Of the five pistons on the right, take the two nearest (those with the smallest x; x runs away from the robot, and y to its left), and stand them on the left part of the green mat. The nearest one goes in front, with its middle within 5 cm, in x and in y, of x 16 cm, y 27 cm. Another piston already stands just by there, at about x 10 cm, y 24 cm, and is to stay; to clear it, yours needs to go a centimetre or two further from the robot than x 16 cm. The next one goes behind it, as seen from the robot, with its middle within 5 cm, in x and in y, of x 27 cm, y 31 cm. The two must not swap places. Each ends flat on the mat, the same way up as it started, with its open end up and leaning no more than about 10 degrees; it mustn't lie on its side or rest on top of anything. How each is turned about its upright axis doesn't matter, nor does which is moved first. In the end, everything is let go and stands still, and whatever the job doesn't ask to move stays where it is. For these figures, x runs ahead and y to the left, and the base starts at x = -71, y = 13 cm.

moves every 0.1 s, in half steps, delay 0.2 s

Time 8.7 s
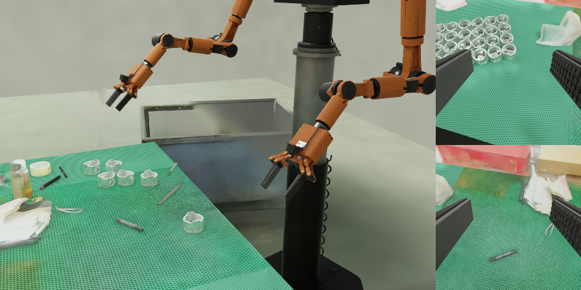C521 R402617645441567454440502580073e509576733 L532629497441566454440501580072e647578577 E500556

R500536500e500536500 L500536500e500536500
R498536499e500536500 L501536498e500536500
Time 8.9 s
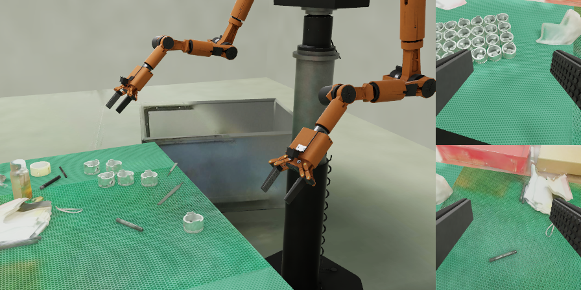C521 R402620645441567454440502580073e509579733 L532633498441567454440501580072e647581577 E500556

R500536500e500536500 L501536498e500536500
R501536498e500536500 L500536500e500536500
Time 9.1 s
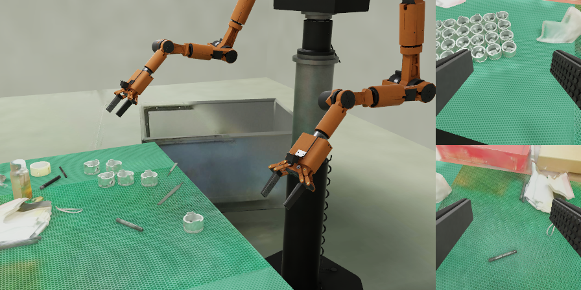C521 R402624645441567454440502580073e509582733 L532636498441567454440501580072e647584577 E500556

R500536500e500534500 L500536500e500534500
R500536500e500534500 L500534500e500534500
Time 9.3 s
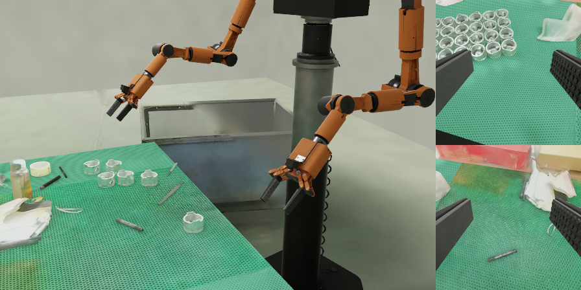C521 R402628645441567454440502580073e509586733 L532640498441567454440501580072e647588577 E500556

R500536500e500536500 L500534500e500536500
R500534500e500536500 L500536500e500536500
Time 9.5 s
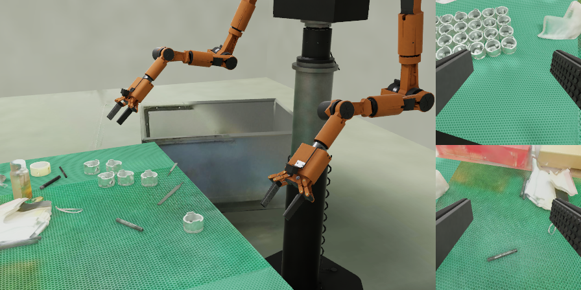C521 R402631645441567454440502580073e509589733 L532644498441567454440501580072e647591577 E500556

R500536500e500536500 L500536500e500536500
R500536500e500536500 L500536500e500536500
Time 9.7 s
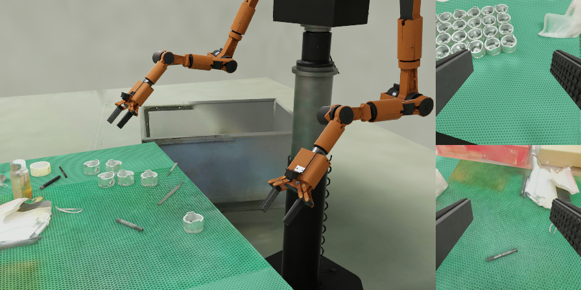C521 R402634645441567454440502580073e509592733 L532647498441567454440501580072e647595577 E500556

R500536500e500536500 L500536500e500536500
R500536500e500536500 L500536500e500536500
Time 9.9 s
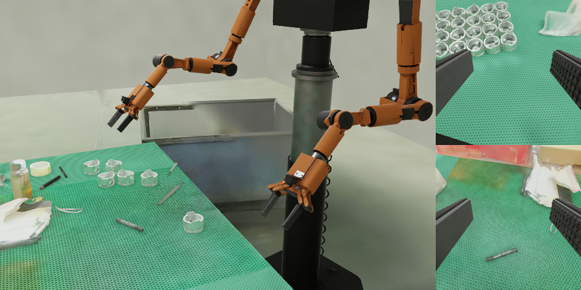C521 R402638645441567454440502580073e509596733 L532651498441567454440501580072e647598577 E500556

R500536500e500536500 L500536500e500536500
R500536500e500536500 L500536500e500536500
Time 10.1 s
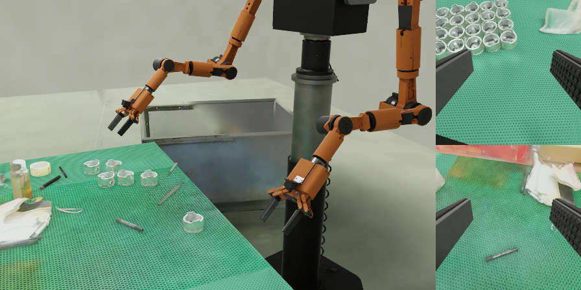C521 R402641645441567454440502580073e509599733 L532654498441567454440501580072e647602577 E500556

R500536500e500536500 L500534500e500536500
R500536500e500536500 L500536500e500536500
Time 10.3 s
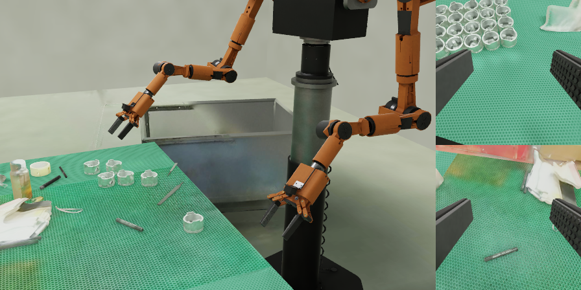C521 R402645645441567454440502580073e509603733 L532658498441567454440501580072e647605577 E500556

R500536500e500536500 L500536500e500536500
R501536498e500536500 L500536500e500536500
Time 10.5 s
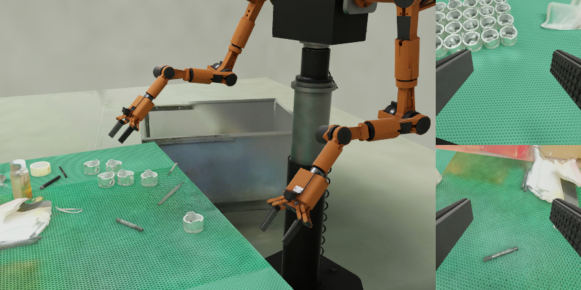C521 R402648645441567454440502580073e509607733 L532661498441567454440501580072e647609577 E500556

R500536500e500536500 L500536500e500536500
R500534500e500536500 L500536500e500536500
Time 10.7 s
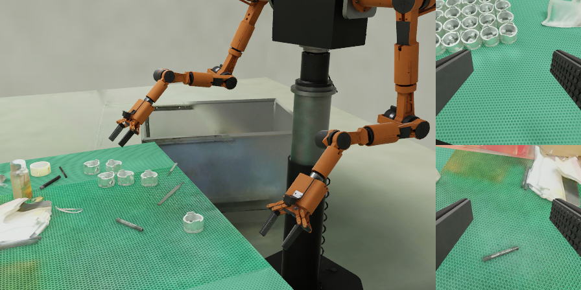C521 R402652645441567454440502580073e509610733 L532665498441567454440501580072e647612577 E500556

R500534500e500534500 L500534500e500534500
R500536500e500534500 L500534500e500536500
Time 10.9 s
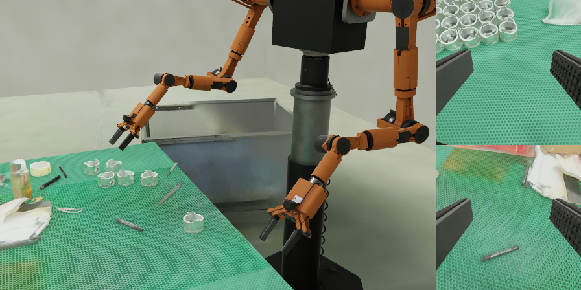C521 R402655645441567454440502580073e509614733 L532668498441567454440501580072e647616577 E500556

R498536499e500536500 L501536498e500536500
R498536499e498536499 L501536498e500536500
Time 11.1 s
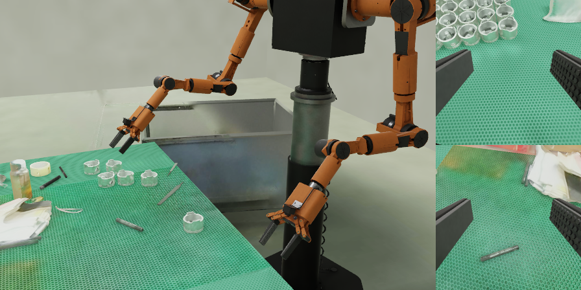C521 R402659645441567454440502580073e509617733 L532671498441567454440501580072e647619577 E500556

R501536498e500536500 L500536500e500536500
R500536500e500536500 L500536500e500536500
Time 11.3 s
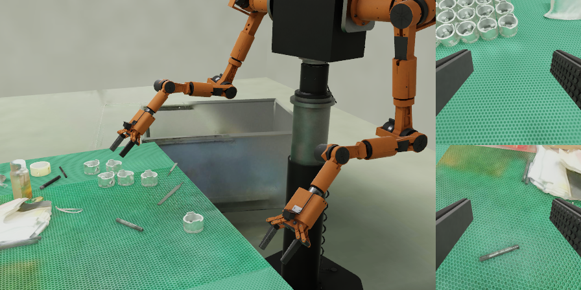C521 R402662645441567454440502580073e509620733 L532675498441567454440501580072e647623577 E500556

R500534500e500536500 L500536500e500536500
R500536500e500536500 L500536500e500536500
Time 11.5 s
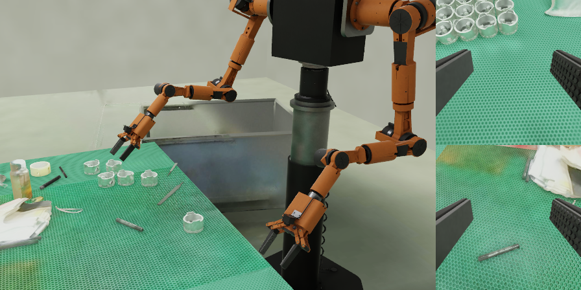C521 R402666645441567454440502580073e509624733 L532678498441567454440501580072e647626577 E500556

R500536500e500536500 L500534500e500536500
R500536500e500536500 L500534500e500536500
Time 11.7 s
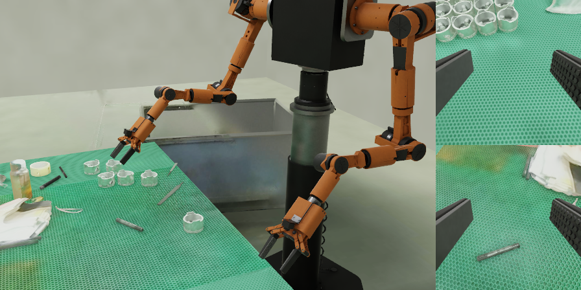C521 R402670645441567454440502580073e509628733 L532682498441567454440501580072e647630577 E500556

R500536500e500536500 L500536500e500536500
R500524500e500524500 L500524500e500524500
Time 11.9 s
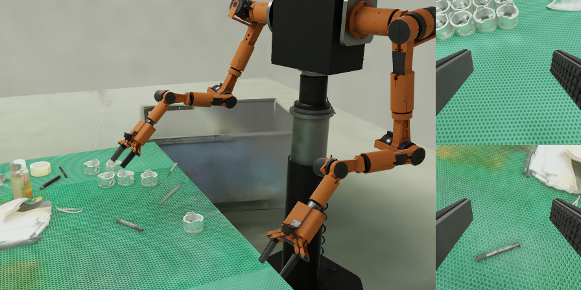C521 R402673645441567454440502580073e509631733 L532685498441567454440501580072e647633577 E500556

R500510500e500512500 L500512500e500510500
R501506498e500506500 L500506500e500506500
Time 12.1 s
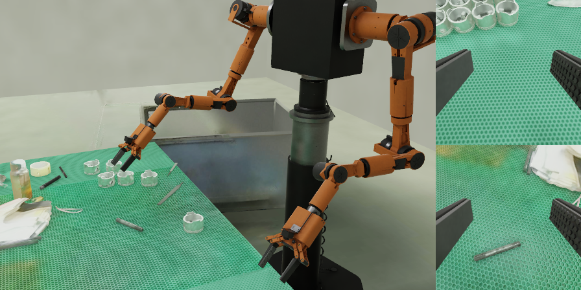C521 R402676645442567454440502580073e509633733 L532688498441567454440501580072e647635577 E500556

R501506498e500508500 L500506500e500508500
R500506500e498510499 L500506500e501510498
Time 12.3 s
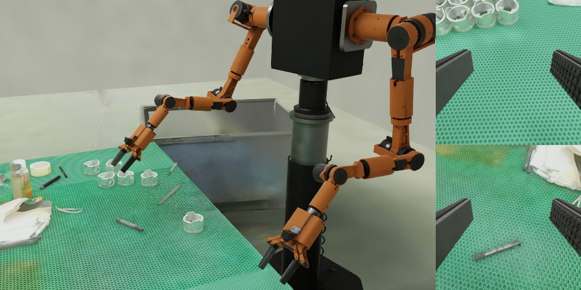C521 R402676645441567454440502580073e509634733 L532689498441567454440501580072e647636577 E500556

R500506500e498512499 L500506500e501512498
R498506499e498510499 L500506500e500510500
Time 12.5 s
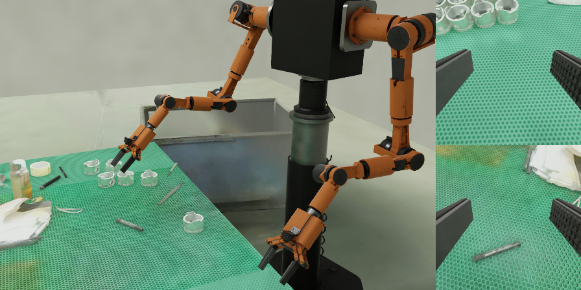C521 R402676645441567454440502580073e509634733 L532689498441567454440501580072e647636577 E500556

R500506500e498508499 L500506500e500508500
R500506500e500510500 L500506500e500510500
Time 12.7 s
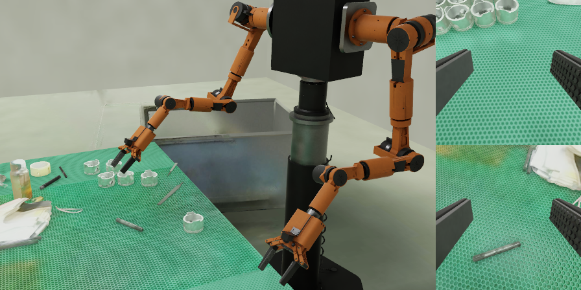C521 R402677645441567454440502580073e509635733 L532690498441567454440501580072e647637577 E500556

R500506500e498512499 L500506500e500512500
R498506499e498508499 L500508500e500508500
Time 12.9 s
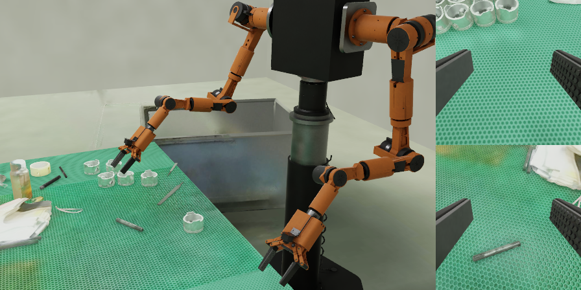C521 R402677645441567454440502580073e509635733 L532690498441567454440501580072e647638577 E500556

R500506500e500506500 L500506500e500506500
R501506498e500508500 L500506500e500508500
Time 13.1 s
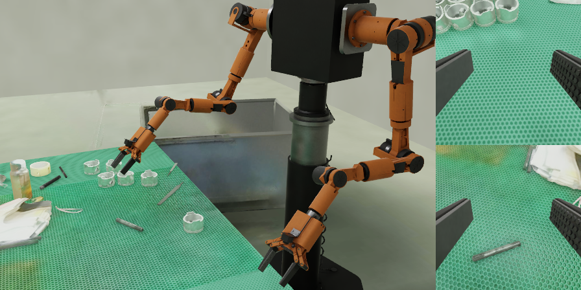C521 R402678645441567454440502580073e509636733 L532691498441567454440501580072e647638577 E500556

R501506498e498510499 L500506500e500510500
R500506500e497512500 L500506500e501512498
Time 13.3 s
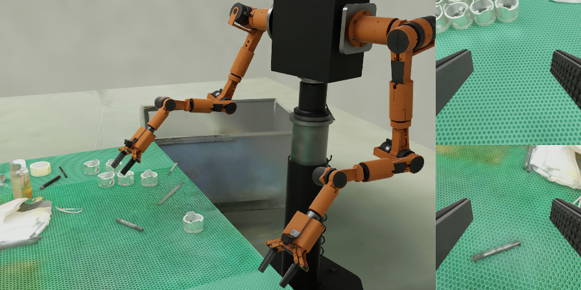C521 R402678645441567454440502580073e509636733 L532691498441567454440501580072e647638577 E500556

R500506500e500510500 L500506500e501510498
Re500506500 Le500506500
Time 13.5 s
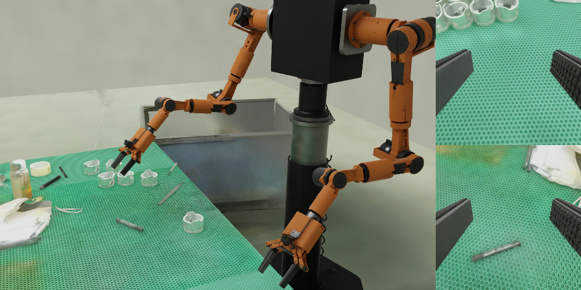C521 R402679645441567454440502580073e509637733 L532692498441567454440501580072e647639577 E500556

Re498506499 Le500506500
Re498506499 Le500506500
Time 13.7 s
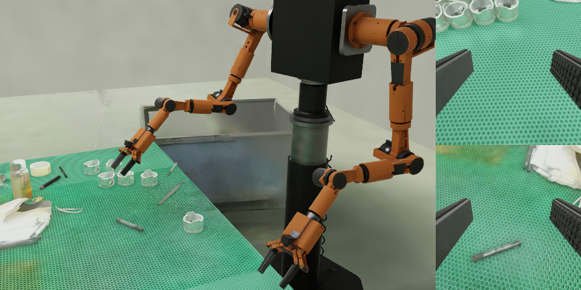C521 R402679645441567454440502580073e509637733 L532692498441567454440501580072e647639577 E500556

Re498506499 Le500506500
Re498506499 Le500506500
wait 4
R502508524501502498460
R505514546502502497460
R508522569504504495464
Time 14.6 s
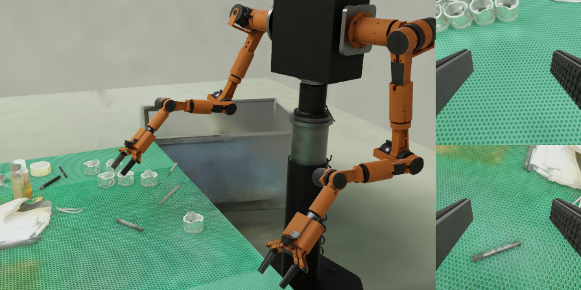C521 R402679646441567454440502580063e509637734 L532692498441567454440501580072e647639577 E500556

R507526586504506495484
R509528597505508491500
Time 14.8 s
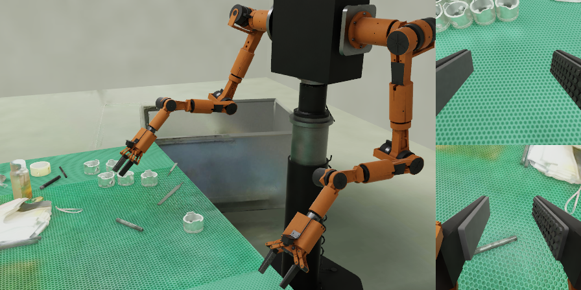C521 R403681653442568456441502581026e510637739 L532692498441567454440501580072e647639577 E500556

R511530604506508489500
R511530604506510489500
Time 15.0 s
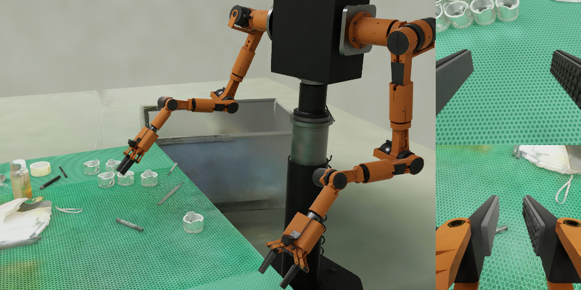C521 R404684663443571459443502582026e512637745 L532692498441567454440501580072e647639577 E500556

R511532604506510489500
R511530604509510489500
